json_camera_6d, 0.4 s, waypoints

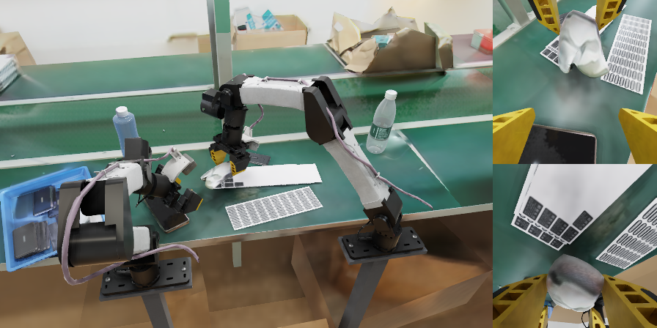R -55 9 1021, -15 87 48, 72 43 -55, 57. L -163 73 954, 56 18 81, 67 47 -57, 94. Camera 754, 0 -77 -64
{"right": {"position": [-0.055, 0.009, 1.021], "rotation": [0.675, -0.262, 0.689, 0.722, 0.425, -0.546], "gripper": 0.057}, "left": {"position": [-0.163, 0.073, 0.954], "rotation": [0.480, -0.866, -0.139, 0.674, 0.465, -0.574], "gripper": 0.094}}

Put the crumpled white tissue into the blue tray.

{"right": {"position": [-0.067, 0.002, 1.016], "rotation": [0.713, -0.227, 0.664, 0.678, 0.466, -0.568], "gripper": 0.046}, "left": {"position": [-0.161, 0.070, 0.954], "rotation": [0.472, -0.869, -0.145, 0.675, 0.462, -0.574], "gripper": 0.094}}
